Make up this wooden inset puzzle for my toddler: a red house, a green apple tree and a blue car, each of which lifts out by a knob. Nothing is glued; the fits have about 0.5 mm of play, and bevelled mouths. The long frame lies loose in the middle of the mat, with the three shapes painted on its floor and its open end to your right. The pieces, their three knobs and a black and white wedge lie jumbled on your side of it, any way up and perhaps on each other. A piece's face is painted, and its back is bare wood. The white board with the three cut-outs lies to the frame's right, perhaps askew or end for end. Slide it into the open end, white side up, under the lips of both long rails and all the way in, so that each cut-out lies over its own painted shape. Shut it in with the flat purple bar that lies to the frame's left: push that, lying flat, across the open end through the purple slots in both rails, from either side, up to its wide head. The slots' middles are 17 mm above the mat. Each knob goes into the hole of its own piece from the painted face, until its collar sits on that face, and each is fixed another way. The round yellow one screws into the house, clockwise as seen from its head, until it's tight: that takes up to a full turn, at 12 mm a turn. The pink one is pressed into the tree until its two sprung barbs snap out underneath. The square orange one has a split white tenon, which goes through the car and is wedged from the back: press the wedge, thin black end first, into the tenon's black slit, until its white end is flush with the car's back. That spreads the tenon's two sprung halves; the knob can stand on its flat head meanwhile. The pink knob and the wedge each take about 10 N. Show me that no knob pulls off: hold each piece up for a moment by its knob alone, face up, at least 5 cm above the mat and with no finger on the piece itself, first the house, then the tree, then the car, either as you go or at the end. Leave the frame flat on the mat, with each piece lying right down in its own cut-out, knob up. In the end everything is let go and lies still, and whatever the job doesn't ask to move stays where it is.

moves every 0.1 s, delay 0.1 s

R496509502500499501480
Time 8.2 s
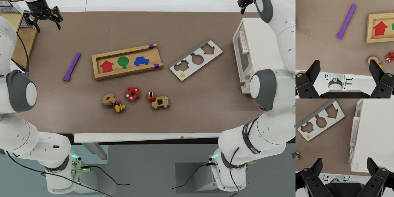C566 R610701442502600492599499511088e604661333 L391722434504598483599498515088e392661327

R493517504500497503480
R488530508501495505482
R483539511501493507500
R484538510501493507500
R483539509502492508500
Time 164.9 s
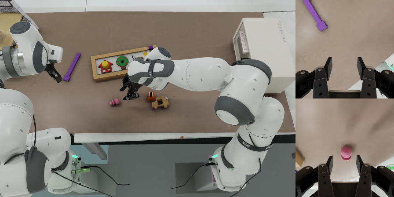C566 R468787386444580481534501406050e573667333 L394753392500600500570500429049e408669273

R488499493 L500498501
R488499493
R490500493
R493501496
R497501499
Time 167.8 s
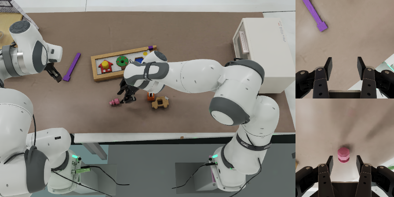C566 R464792383444580480532498405050e568669334 L394752392500600500570500429049e408669273

R488515500
R488514500
R488514500
R489512500
R490511500
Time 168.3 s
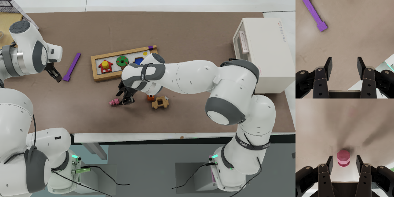C566 R462795382444580480532498405050e566671335 L394752392500600500570500429049e408669273

R490511499
R491509500
R492508500
R493507500
R493506500
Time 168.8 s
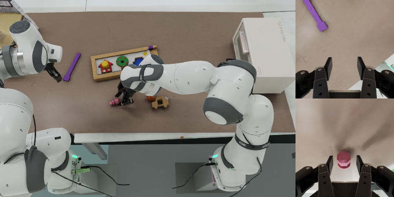C566 R461796382444580480532498405050e564672335 L394752392500600500570500429049e408669273

R494506500
R495506500
R496505500
R498503500
hold
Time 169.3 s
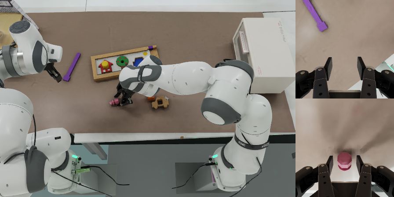C566 R459798382444580480533500406050e563673335 L394752392500600500570500429049e408669273

hold
R501498500
R501498500
R501498500
R501498500
R501498500
R501498500
R501498500
R501498500
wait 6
R502500499
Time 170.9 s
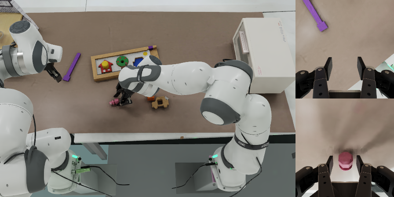C566 R459798382444580480533500406050e563673336 L394752392500600500570500429049e408669273

R502501498
R502501498
R502501498500499500460
R502501498500499500460
R502501498500499500460
R501501498500499500468
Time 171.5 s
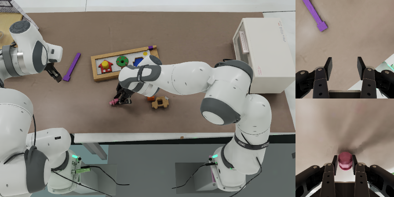C566 R459798382443580480533500406030e563673336 L394752392500600500570500428049e408669273

R501501498500499500471
R501501498500499500471
R501501498500500500471
R501501498
hold
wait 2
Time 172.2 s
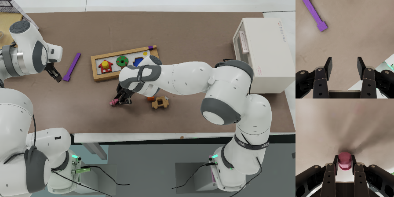C566 R459798382443580480533500406029e563673335 L394752392500600500570500428049e408669273

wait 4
R500493500
R500486500
R500471503502499499490
R500457508505498499490
R502460517512495496490
R504468523517493495490
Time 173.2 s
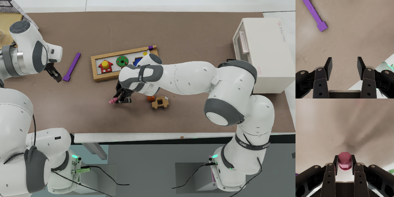C566 R459792383444581482536504407029e565671334 L394752392500600500570500428049e408669273

R505481528521492493490
R505490530523492492490
R504494531524492491490
R502494532524492491490
R501493533523491491490
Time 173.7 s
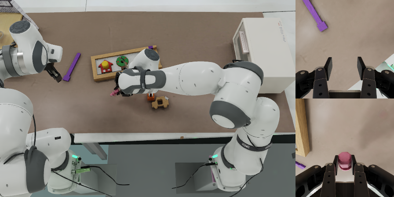C566 R461785392452588500550527417029e568669331 L394752392500600500570500428049e408669273

R500492534523491491490
R500493535523491490490
R499494536523491489490
R498495536523491489490
R496496537524491489490
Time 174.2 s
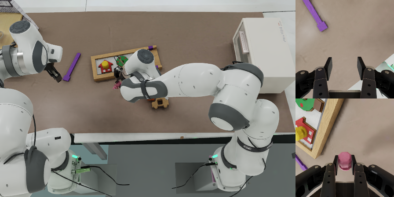C566 R463783401460590516564539434029e567669329 L394752392500600500570500428049e408669273

R495495538524491489490
R493495538524491488490
R492494539523491487490
R490492540523491487490
R489491542523490487490
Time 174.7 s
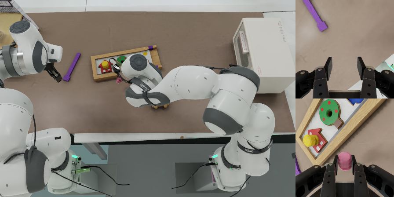C566 R465782411471589535578543455029e563670327 L394752392500600500570500428049e408669273

R490491542524490486490
R490490542524491485490
R489489542524491485490
R488489541524491484490
R488488541524491484490
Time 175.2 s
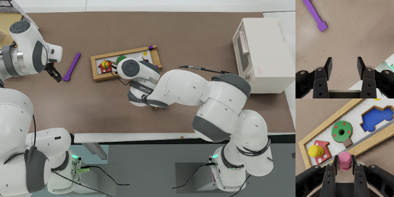C566 R466781423481582554592534479029e555675322 L394752392500600500570500428049e408669273

R489488541523492483490
R489487540523492483490
R488486537521493484490
R489486535520493484490
R489486531518494486490
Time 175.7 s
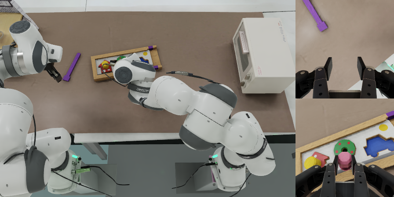C566 R467780432489573567598521494029e547681317 L394752392500600500570500428049e408669273

R489485529517495486490
R489485526516495487490
R489485525515495488490
R488489522513496489490
R489493519512496491490
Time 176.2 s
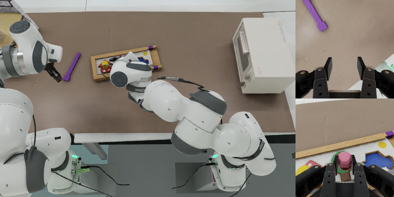C566 R467779439494565576600507501029e541688315 L394752392500600500570500428049e408669273

R488497516511497493490
R488500514509497494490
R487498512508498496490e489516501
R486497510507498498490
R486497510507498499490
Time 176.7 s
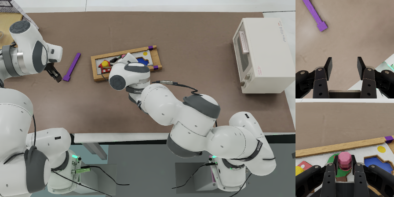C566 R468782441497562579600500503029e538692314 L394752392500600500570500428049e408669273

R486498510506499500490
R486498510506499500490
R485499510506499501490
R484500509506499501490
R484499509505498501490
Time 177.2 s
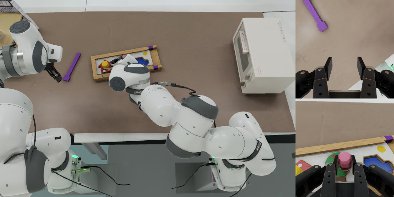C566 R468784441498561579600499503029e537693313 L394752392500600500570500428049e408669273

R484497509505498501490
R483495509505498501490
R484495509505498501490
R484495509505498501490
R484495509505498501490
R485496508504498501490
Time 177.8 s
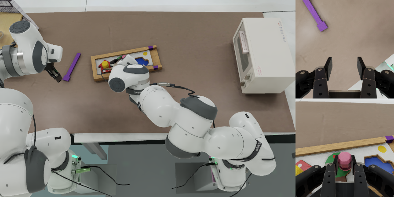C566 R467784442498559580600499504028e536695314 L394752392500600500570500429049e408669273

R489498507503499501490
R494499504
R498499502
hold
R501498499
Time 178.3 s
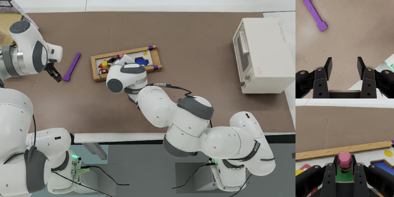C566 R464784444497557582600499504028e534697315 L394752392500600500570500429049e408669273

R501498498
R501498499
R502498499
R502498499
R502498499
R502498499
R502499498
R501499498
R501499498
R501500498
R502501498
R502501498
R502502498
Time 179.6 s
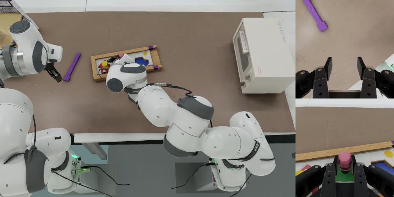C566 R464783444496557582600500504028e535697315 L394752392500600500570500429049e408669273

R502501498
R501501498
R501501498
hold
hold
hold
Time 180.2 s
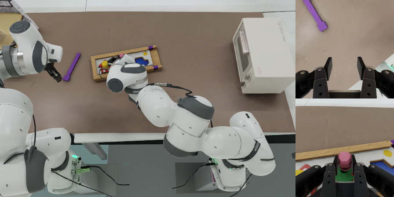C566 R464783444497557582600500504028e535696314 L394752392500600500570500429049e408669273

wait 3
R500501500
R500502499
R500503498
R500503497
R500503498
hold
hold
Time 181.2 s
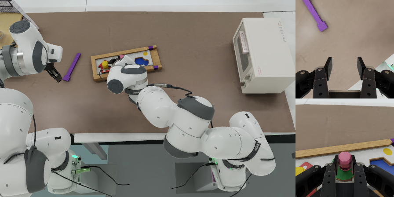C566 R464784442497558582600499505028e535696314 L394752392500600500570500429049e408669273

hold
R498501502
R497502503
R497504503
R497505503
R497506503
R497507503
R498510503
R498513503
R499515503
R499515503
R500515503
R500515503
R500515503
R500515503
R500515503
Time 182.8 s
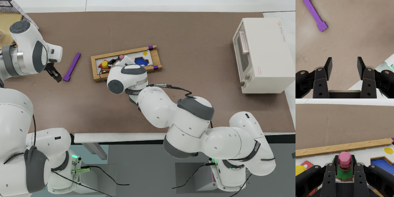C566 R464785442496558582600500505028e535697314 L394752392500600500570500429049e408669273

R500514503
R500513502
R501513502
R501513502
R501516501500499499490
R502519500500498499490
R503519500
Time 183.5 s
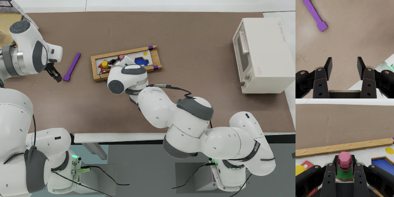C566 R464786442495558582600500506028e534697314 L394752392500600500570500429049e408669273

R504517499500497500490
R504515499499495500490
R504515498499496500490
R504515498
R504515498499500499490
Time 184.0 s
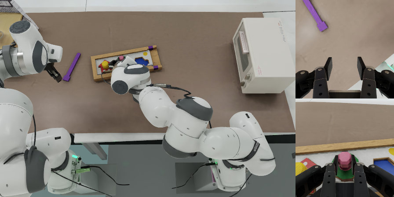C566 R464788442490558581599501512028e534698314 L394752392500600500570500429049e408669273

R504513498500503499490
R504512499500506499490
R504512499500509498490
R503511499500511498490
R503511499500512498490
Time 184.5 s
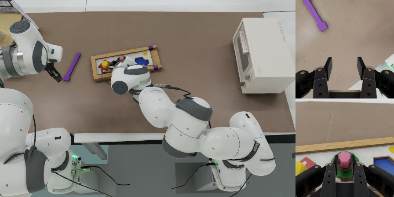C566 R464788442493558582600501508028e533698314 L394752392500600500570500429049e408669273

R503511499499512499490
R503511500499511499490
R502510501499509499490
R502510501499506499490
R501509502499502500490
